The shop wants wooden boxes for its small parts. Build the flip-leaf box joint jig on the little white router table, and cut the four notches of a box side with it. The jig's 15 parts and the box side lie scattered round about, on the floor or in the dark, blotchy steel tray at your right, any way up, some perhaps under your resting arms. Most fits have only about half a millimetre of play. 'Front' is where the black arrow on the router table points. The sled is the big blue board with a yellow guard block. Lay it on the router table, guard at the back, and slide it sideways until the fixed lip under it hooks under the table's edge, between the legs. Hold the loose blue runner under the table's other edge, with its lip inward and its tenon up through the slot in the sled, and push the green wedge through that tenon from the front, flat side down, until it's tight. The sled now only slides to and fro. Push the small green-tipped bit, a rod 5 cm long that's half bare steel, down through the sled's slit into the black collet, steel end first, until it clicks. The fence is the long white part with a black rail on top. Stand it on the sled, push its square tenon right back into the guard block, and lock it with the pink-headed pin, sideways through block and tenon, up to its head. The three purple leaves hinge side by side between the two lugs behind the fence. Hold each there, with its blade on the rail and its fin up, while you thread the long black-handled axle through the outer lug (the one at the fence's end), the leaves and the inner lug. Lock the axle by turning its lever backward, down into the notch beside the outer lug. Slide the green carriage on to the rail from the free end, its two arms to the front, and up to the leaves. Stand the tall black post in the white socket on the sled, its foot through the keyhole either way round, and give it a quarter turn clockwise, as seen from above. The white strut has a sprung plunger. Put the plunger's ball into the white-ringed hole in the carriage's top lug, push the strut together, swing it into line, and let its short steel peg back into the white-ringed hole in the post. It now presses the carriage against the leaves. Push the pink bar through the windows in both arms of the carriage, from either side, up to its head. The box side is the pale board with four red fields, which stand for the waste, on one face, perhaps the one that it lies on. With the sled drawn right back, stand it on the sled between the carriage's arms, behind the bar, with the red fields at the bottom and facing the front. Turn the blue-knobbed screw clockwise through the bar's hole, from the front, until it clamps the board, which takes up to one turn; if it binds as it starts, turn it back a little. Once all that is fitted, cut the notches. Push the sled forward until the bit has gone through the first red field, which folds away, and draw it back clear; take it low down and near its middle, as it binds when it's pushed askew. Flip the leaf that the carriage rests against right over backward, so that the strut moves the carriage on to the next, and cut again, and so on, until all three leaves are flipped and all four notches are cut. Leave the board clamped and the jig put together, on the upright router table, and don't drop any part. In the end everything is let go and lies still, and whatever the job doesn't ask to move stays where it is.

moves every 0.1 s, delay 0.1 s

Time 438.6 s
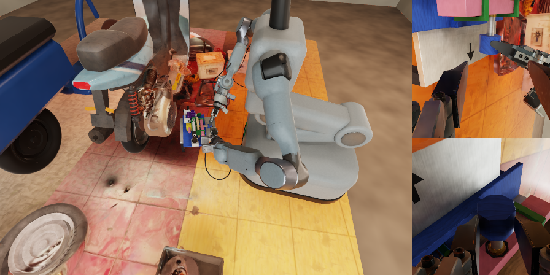C550 R507745480463559428505424436028e569637588 L509731458482547587496412547048e567644333

R498501501482500499490
R498501501482499499490
R498501502483499499490
R498501502483500499490
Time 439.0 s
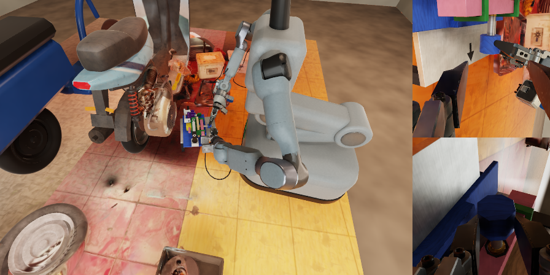C550 R506744479465538414504409458028e568642584 L509731458482547587496412547048e567644333

R498501502483500499490
R498501502483500498490
R498501502482500498490
R498501502482500499490
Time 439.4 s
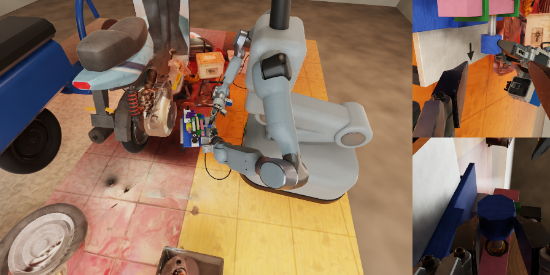C550 R506744479465515407501401484028e565652577 L509731458482547587496412547048e567644333

R499502502483500499490
R499502502491500499490
R498502502
R498500501
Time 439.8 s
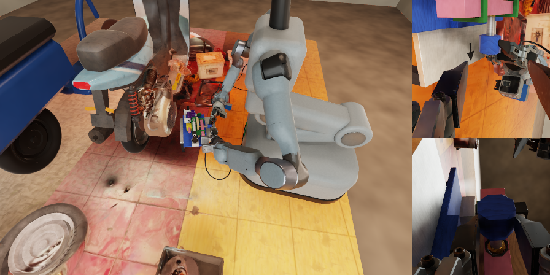C550 R507744479466501406500400499028e563660569 L509731458482547587496412547048e567644333

R498500501
R498499501
R498499501
R498500501
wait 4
R499500501500500500529
R500500501499500500529
R500500500499500500525
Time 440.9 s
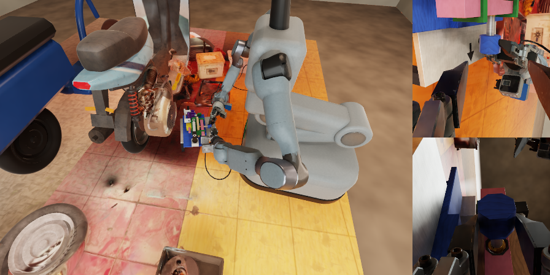C550 R506744480466501406500400499047e563660570 L509731458482547587496412547048e567644333

R502500498500499500509
R502500499508500501500
R502499499515500502500
R501495498526500503500
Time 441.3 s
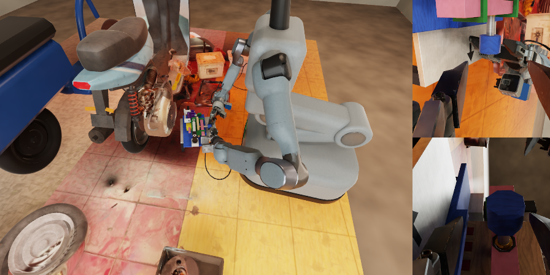C550 R506746481465513407501401486056e564655574 L509731458482547587496412547048e567644333

R502492494521499502500
R503486490523499503500
R504494493520499502500
R503488490522499503500
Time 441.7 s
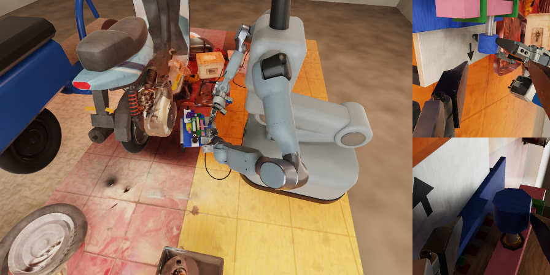C550 R505746481464544418503412452057e568641585 L509731458482547587496412547048e567644333

R503496495520499502500
R503490490522499503500
R503497497521499502500
R504491489522499502500
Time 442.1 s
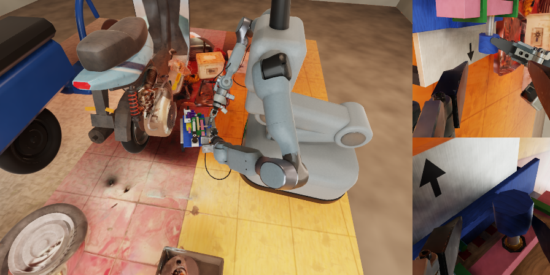C550 R506746481462568438506435425057e567636588 L509731458482547587496412547048e567644333

R502497496521499502500
R503492487522498503500
R502498497521500502500
R504495489523499502500
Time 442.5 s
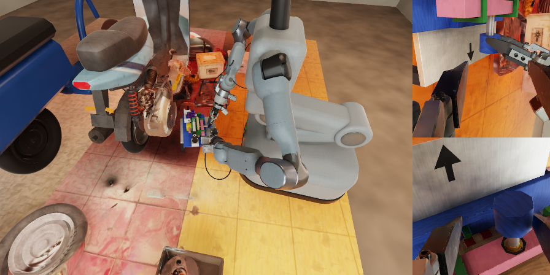C550 R506746482460585465507465407057e558639583 L509731458482547587496412547048e567644333

R502498498521499502500
R503495490528498503500e449530450
R502500499522499502500e462521461
R501498490508498501500e481510479
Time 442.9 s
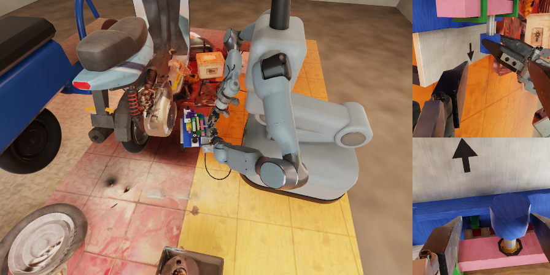C550 R506745481457590496508499400057e546647573 L509731458482547587496412547048e567644333

R500502501
R500502501
hold
hold
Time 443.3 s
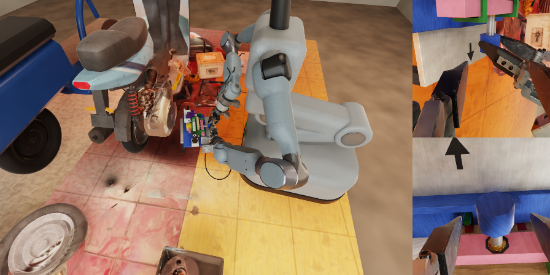C550 R506745482457590497508501400057e542649569 L509731458482547587496412547048e567644333

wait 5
R502502500499500500460
R504503500499499500460
R504503501500500500460
R502501501500500500472
